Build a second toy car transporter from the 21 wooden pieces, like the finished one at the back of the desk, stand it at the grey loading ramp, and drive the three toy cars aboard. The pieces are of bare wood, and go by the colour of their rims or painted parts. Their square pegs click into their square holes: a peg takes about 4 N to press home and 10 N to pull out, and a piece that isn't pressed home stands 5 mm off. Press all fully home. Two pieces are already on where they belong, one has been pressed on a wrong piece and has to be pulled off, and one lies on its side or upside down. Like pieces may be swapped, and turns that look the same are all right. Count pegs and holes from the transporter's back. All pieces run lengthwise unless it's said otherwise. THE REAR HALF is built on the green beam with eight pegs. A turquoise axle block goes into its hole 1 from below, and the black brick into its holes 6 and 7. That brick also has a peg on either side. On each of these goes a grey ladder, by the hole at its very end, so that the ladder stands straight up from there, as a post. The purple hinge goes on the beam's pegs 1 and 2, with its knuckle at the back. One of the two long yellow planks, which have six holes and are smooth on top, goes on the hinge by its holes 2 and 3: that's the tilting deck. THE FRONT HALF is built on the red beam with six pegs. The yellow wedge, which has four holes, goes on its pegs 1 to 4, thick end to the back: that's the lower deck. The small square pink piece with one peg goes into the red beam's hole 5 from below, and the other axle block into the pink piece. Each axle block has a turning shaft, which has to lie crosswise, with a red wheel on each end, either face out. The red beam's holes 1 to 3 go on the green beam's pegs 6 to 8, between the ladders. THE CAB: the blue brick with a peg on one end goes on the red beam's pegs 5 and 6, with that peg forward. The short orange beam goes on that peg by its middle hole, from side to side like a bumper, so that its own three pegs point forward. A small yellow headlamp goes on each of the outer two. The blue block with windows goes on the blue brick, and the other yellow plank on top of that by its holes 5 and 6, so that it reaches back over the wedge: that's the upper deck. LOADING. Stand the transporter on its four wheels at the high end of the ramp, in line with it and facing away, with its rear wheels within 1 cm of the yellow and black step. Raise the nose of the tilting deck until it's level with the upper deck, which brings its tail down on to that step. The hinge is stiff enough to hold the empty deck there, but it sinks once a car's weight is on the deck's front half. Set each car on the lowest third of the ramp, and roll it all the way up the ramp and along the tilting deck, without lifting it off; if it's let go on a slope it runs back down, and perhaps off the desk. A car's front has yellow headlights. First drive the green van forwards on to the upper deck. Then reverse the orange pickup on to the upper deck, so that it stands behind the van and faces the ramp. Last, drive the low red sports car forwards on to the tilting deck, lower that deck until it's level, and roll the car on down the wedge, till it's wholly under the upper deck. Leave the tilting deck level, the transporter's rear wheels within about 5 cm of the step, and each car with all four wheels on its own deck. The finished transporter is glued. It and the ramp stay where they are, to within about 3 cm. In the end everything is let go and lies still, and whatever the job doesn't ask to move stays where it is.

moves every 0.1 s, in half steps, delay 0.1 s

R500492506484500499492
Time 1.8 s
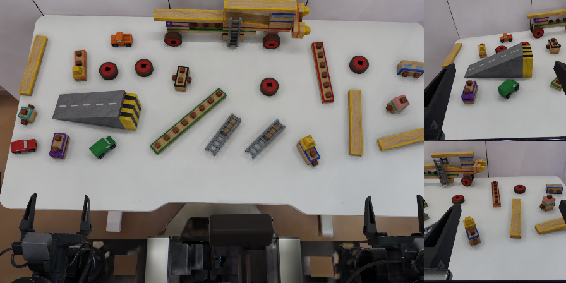C571 R587681282498496600600501502097 L423683282500502600599510500097

R499484512470500499492
R499476520460500498487
R501478524458500498491
R501480530458500498486
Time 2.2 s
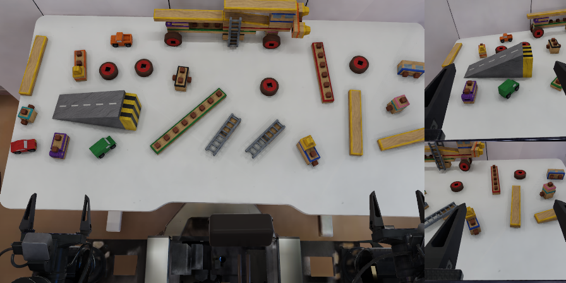C571 R587678284498516599600501502084 L423683282500502600599510500097

R496484534458498498490
R498488538458498498487
R500490540458498498491
R500494542458498498487
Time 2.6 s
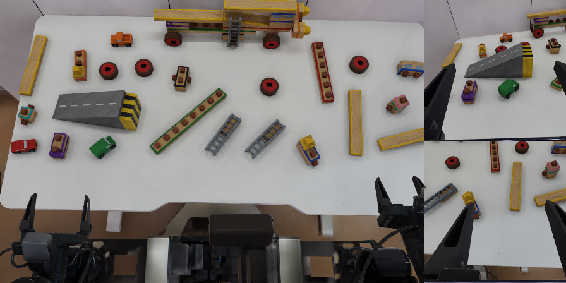C571 R586675291497542591600500504068 L423683282500502600599510500097

R506496544458504498491
R490502548458494496494
R484504549458492496500
R480512549460490496500
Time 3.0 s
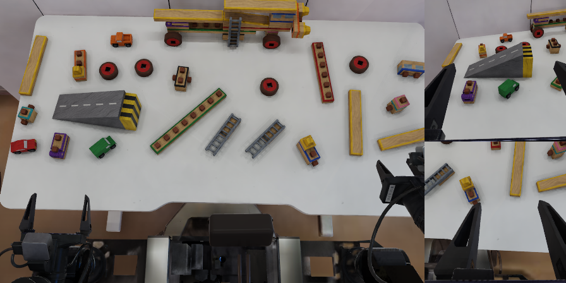C571 R586675299497565576600499505057 L423683282500502600599510500097

R478516551460488496500
R476522549460488496500
R474526549460488494500
R472532547460488492500
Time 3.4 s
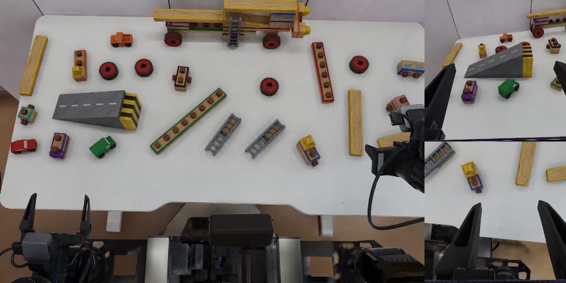C571 R582678308494583556599499512056 L423683282500502600599510500097

R470536547460486492500
R468542545460486492500
R466546543460488492500
R464552538460488490500
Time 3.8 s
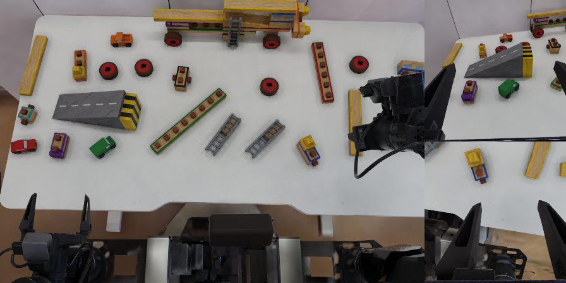C571 R576685317495595532598498520056 L423683282500502600599510500097

R466556535460486490500
R465562528460486490500
R465566526460486490500
R463568520462486488500
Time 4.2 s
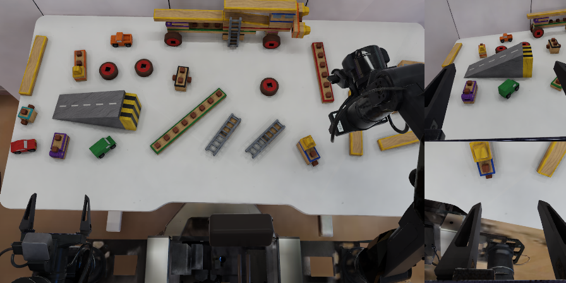C571 R570696323500600506596499528056 L423683282500502600599510500097

R465570518462488488500
R478546509476492493500
R482542505480492493500
R482536501480492493500
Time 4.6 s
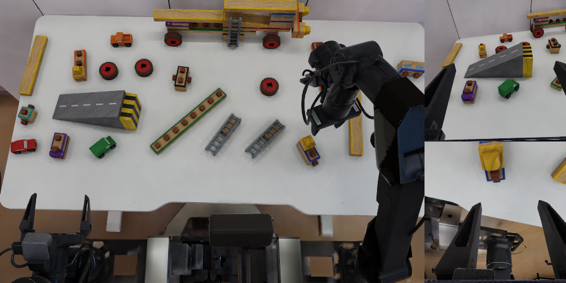C571 R565707326506599486594499535056 L423683282500502600599510500097

R480540503480492493500
R486536501482494493500
R490526500486494495500
R492520498490494496500
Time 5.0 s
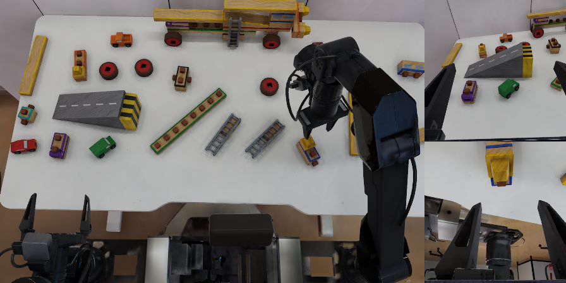C571 R562714326511596474592500538056 L423683282500502600599510500097

R492518498492496496500
R492516496492496496500
R494516498492496498500
R494514498492496498500
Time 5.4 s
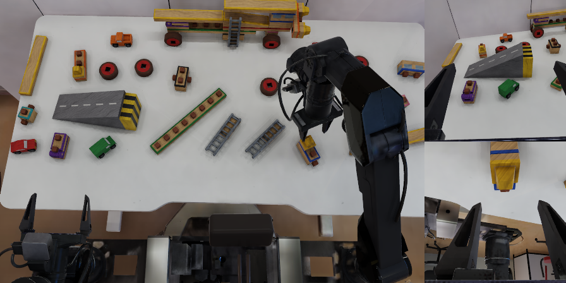C571 R560717326513595470591500540056 L423683282500502600599510500097

R494514498492496498500
R494512496494496498500
R496506498
hold
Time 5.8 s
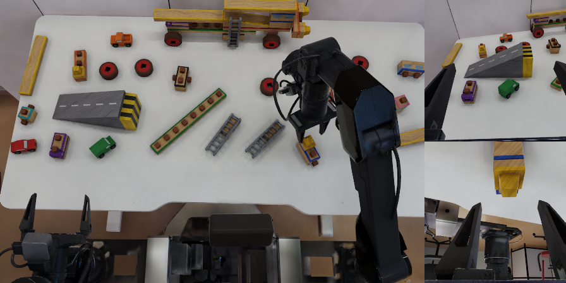C571 R560720326515593467591500542056 L423683282500502600599510500097

hold
hold
hold
hold
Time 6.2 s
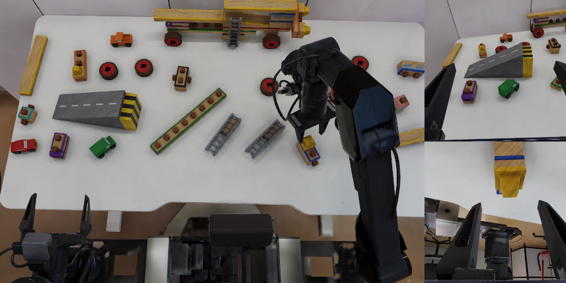C571 R560720326515593467591500542056 L423683282500502600599510500097

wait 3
R504516496498502500500
R506530492
R506526492
R506522494
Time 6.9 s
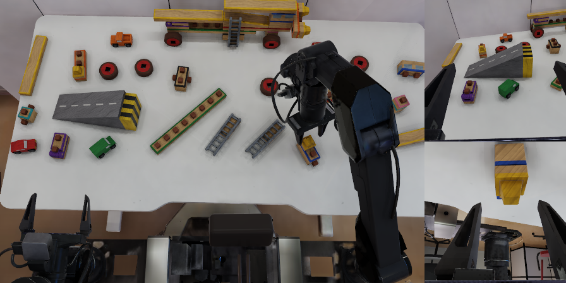C571 R560723325516593466591500542056 L423683282500502600599510500097

R504522498
R504522498
R504518498
R504514498
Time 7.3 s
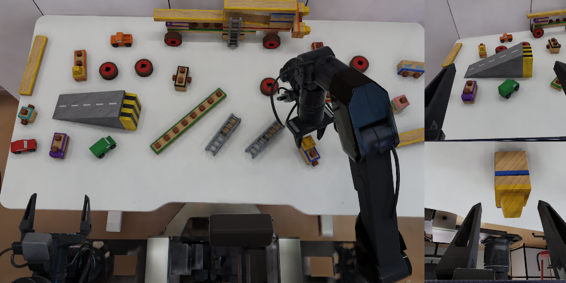C571 R560727325516593466591500542056 L423683282500502600599510500097

R504514498
R502514500
R502512500
R504510500
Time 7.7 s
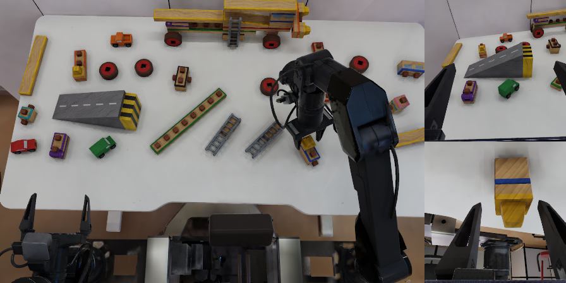C571 R560729324516593466591500542056 L423683282500502600599510500097

R504510500
R502506500500504500460
R502504500500504500460
R504502500500502500460
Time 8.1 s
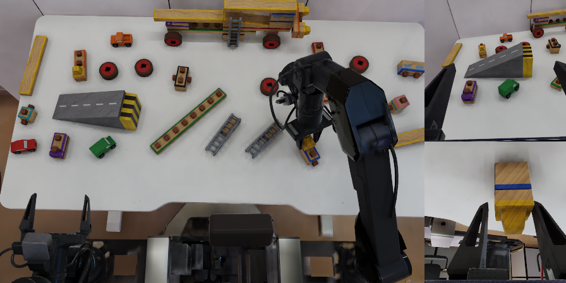C571 R560730324516593466591500542037 L423683282500502600599510500097

R504502500500502500470
R502502500500502500471
R502502500500502500471
hold
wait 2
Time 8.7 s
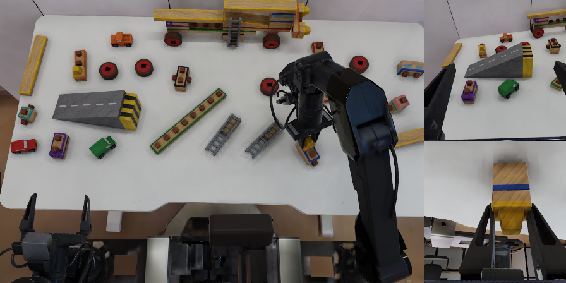C571 R560730324515593466591500542030 L423683282500502600599510500097

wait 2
R498472500
R492444500502502502490
R464442500508512508490
R438450501515520513490
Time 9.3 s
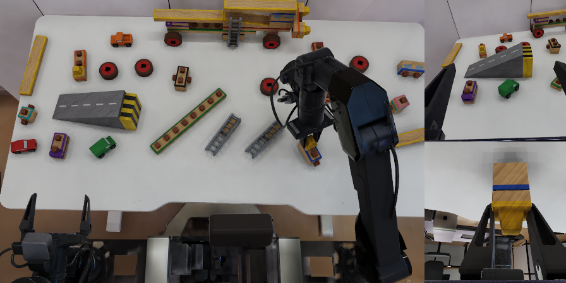C571 R560726324514592465592500538030 L423683282500502600599510500097

R440464497514514511490
R434472495513512513490
R426474495513518517490
R436476495511514515490
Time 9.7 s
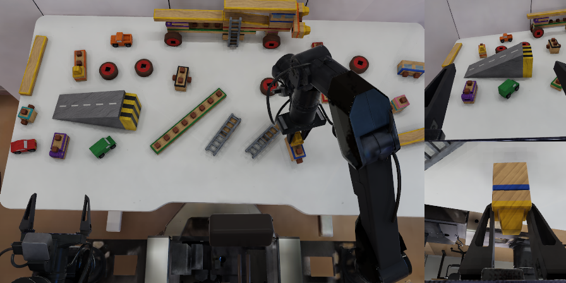C571 R548721324502596471597505524030 L423683282500502600599510500097

R436478491509512514490
R428480493509518516490
R434482491507512514490
R432482491505512516490
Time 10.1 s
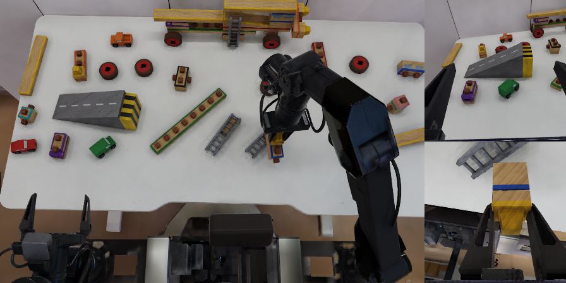C571 R536718323490597477598513512030 L423683282500502600599510500097

R426484491503516520490
R432484491503512518490
R432486489503512518490
R424486491501514520490
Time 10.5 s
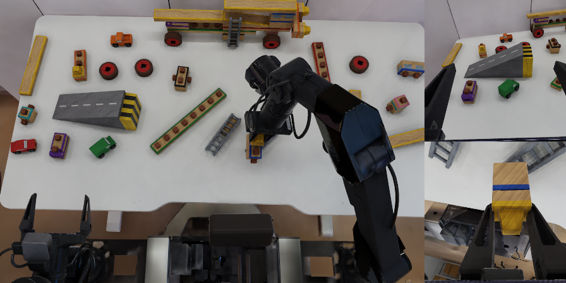C571 R524717322476595481597524500030 L423683282500502600599510500097

R430488489499510520490
R428490489497510520490
R424494489495512522490
R429494487497510520490
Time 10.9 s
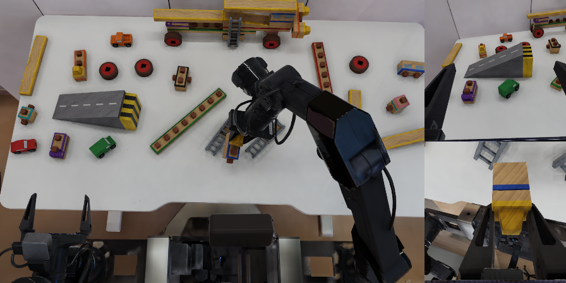C571 R510716322461591483592537489030 L423683282500502600599510500097

R437500487495506516490
R445500488493506516490
R450500490493504514490
R458498490495502512490
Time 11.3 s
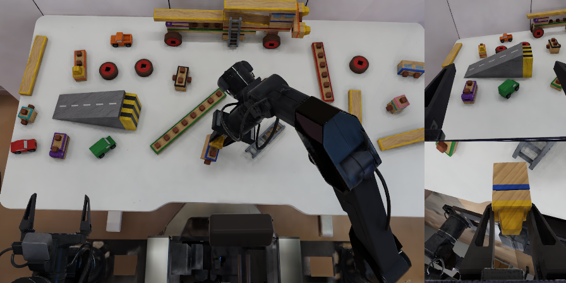C571 R499716320450585482586547480030 L423683282500502600599510500097

R470496493498500508490
R474498493498500506490
R476498493498500506490
R474496493498500506490
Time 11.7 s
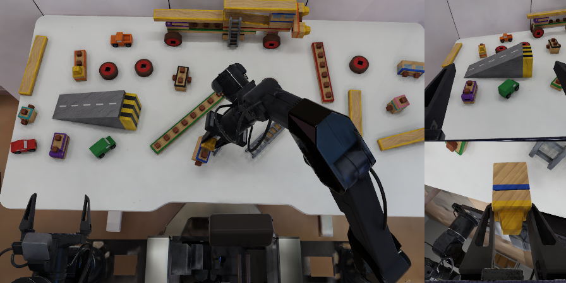C571 R494717320446582481584550477030 L423683282500502600599510500097

R478496493498500506490
R478496495498500506490
R478496493498500506490
R480496493
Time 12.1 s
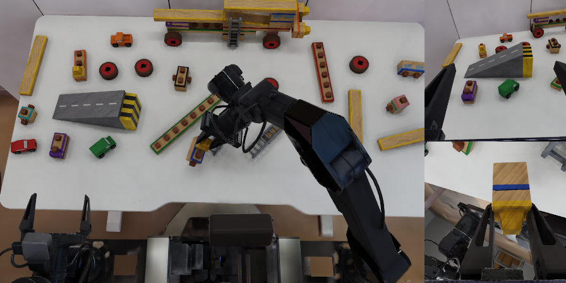C571 R491718320443580480582551474030 L423683282500502600599510500097

R486494493
R490492494
R492490496
R492490496
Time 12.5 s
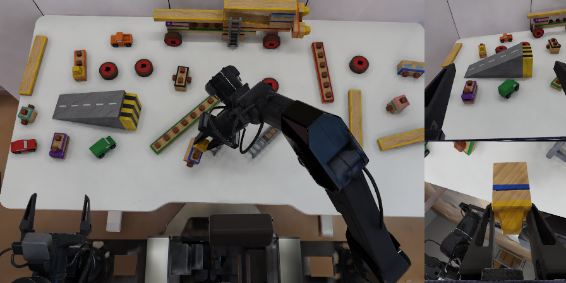C571 R490718319443580480581552474030 L423683282500502600599510500097

R492490496
R494492494
R494494496
R498496498
hold
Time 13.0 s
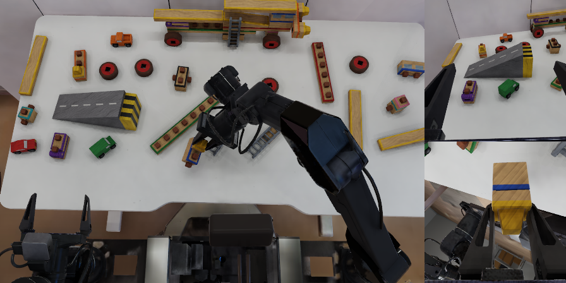C571 R489718319442579480581553475030 L423683282500502600599510500097

hold
hold
L500470502506500494490
L502438504513500489490
L500420534501500482481
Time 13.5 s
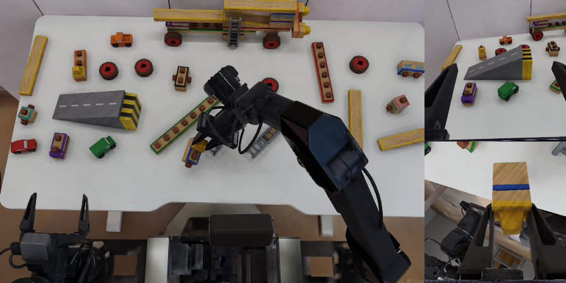C571 R489718319442579480581552475030 L423680282500499600600508500090

L499420564487498477486
L500454582475498481479
L494482582473494487485
L499498576473496487492
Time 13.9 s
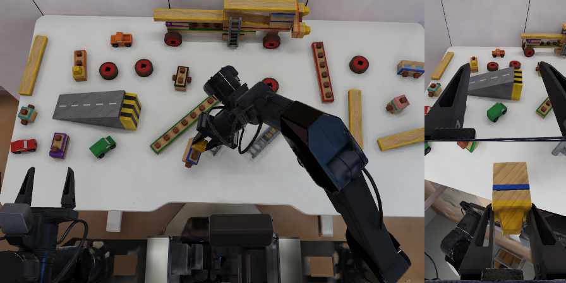C571 R489718319442579480581552475030 L422667293498506600600495502065

L533508574474512491486
L529520571474506497487
L531528569474506499493
L541532560478506503500
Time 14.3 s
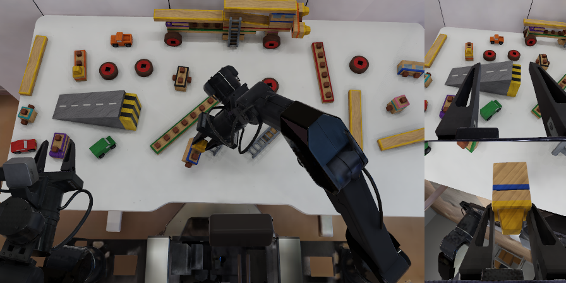C571 R489718319442579480581552475030 L425669307501523597599490502048

L550534550480506507500
L564538545480512507500
L543524528488508505500
L543526522490506508500
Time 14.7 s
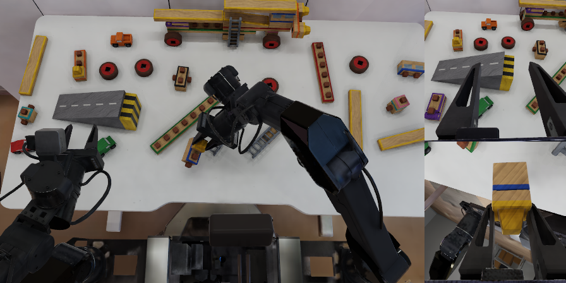C571 R489718319442579480581552475030 L434676316503535594600493500048

L553530520491506512500
L569540525487510513500
L547530514490508510500
L546528508492508510500
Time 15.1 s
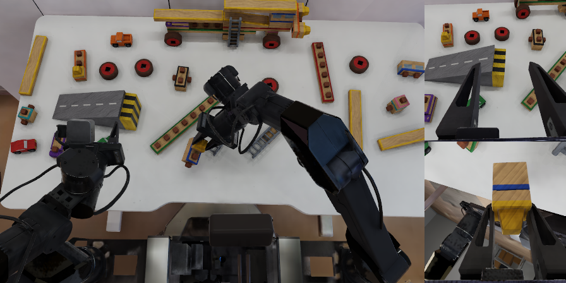C571 R489718319442579480581553475030 L442681320503541591600501497048

L556532506493506514500
L570544507491510518500
L550530504493508512500
L546528498495508512500
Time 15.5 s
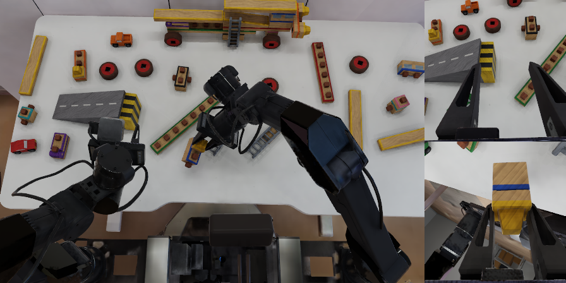C571 R489718319442579480581553475030 L452687321502546589599509492048

L554532492497508514500
L568546491495510520500
L546532494497508514500
L545532488499508512500
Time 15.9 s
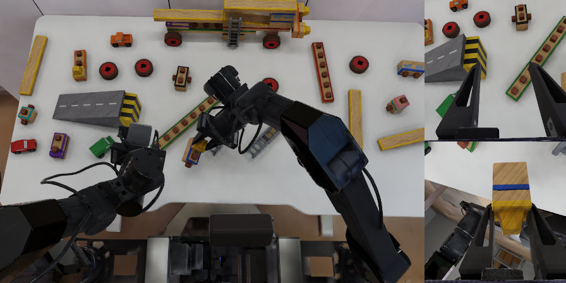C571 R489718319442579480581553475030 L461693320502548588597519488048

L549534482501508516500
L563550477499512522500
L543534484499508514500
L541534480501508514500
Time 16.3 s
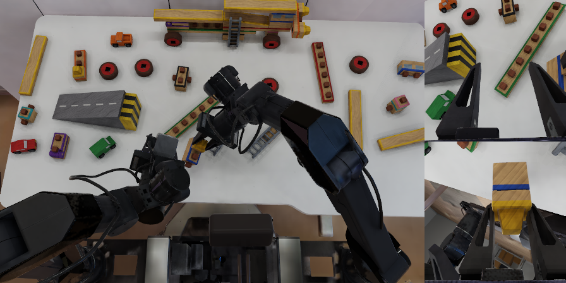C571 R489718319442579480581553475030 L470700317501547588594529483048

L545536474503508516500
L555550468503512522500
L537536478501508516500
L529532479501508514500
